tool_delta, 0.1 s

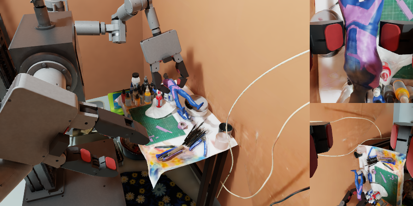R -69 462 389, 74 64 23, -62 77 -14, 106. L 102 710 1015, 31 92 -24, -92 22 -34, 24. Camera 884, 0 62 79, 100 0 0

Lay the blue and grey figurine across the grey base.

R500500500500500500500 L490449505502501503491
